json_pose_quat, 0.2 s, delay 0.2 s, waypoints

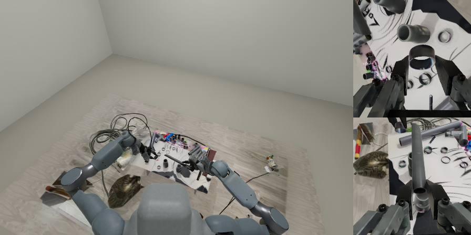R 445 -96 170, 39 72 -58, 88 -48 -1, 19. L 512 109 133, 1 -59 -81, -40 74 -54, 33. Camera -88 -18 1243, 68 -3 -74, 0 -100 3
{"right": {"position": [0.445, -0.096, 0.170], "rotation": [0.238, -0.767, -0.449, -0.392], "gripper": 0.019}, "left": {"position": [0.512, 0.109, 0.133], "rotation": [0.058, 0.193, -0.931, 0.303], "gripper": 0.033}}

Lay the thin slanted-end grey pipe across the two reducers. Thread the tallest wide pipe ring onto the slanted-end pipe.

{"right": {"position": [0.463, -0.084, 0.200], "rotation": [0.265, -0.728, -0.506, -0.378], "gripper": 0.000}, "left": {"position": [0.527, 0.100, 0.184], "rotation": [0.221, 0.338, -0.807, 0.431], "gripper": 0.000}}
